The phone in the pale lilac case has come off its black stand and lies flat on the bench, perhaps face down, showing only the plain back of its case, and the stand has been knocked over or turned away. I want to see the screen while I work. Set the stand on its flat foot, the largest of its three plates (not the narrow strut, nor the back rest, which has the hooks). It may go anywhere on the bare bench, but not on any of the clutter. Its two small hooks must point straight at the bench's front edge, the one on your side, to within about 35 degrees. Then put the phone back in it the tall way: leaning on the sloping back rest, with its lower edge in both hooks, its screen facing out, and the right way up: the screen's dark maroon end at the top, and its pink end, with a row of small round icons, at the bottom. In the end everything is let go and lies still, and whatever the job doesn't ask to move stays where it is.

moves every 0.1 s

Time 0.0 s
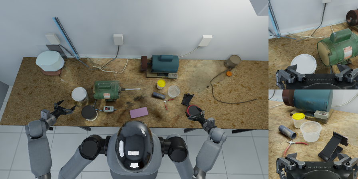C568 R616801334470557576593502536103e593771202 L384765335529560575593501463102e390730194

R501499504500493495487
R502499507500487491487
R504499509500484489490
R505500509500484489500
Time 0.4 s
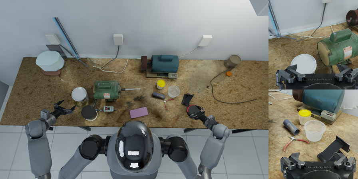C568 R617801336464561570585491552090e602767205 L384765335529560575593501463102e390730194

R505500510500484489500e538477513
R504500510500484489500e538473514
R504501508500484489500
R504501507500484490500
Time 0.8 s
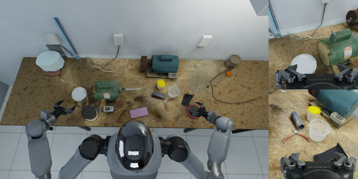C568 R618800339458567561568478570090e616758211 L384765335529560575593501463102e390730194

R505501508500484489500e532473519
R505500510500484489500e532469520
R504501508499484489500
R505501508499484489500
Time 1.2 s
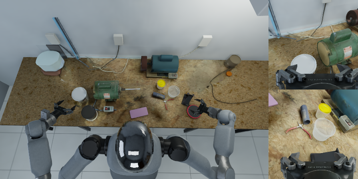C568 R619800343456574551546469583090e627748219 L384765335529560575593501463102e390730194

R505500509500484489500
R505499510500484489500e523469523
R505499509500484489500e522467523
R505500508500484489500
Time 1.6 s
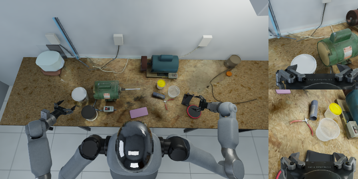C568 R621799347457580542519463591090e636737228 L384765335529560575593501463102e390730194

R505501508500484489500
R505500509500484489500
R505498510500484488500
R505499510500484489500
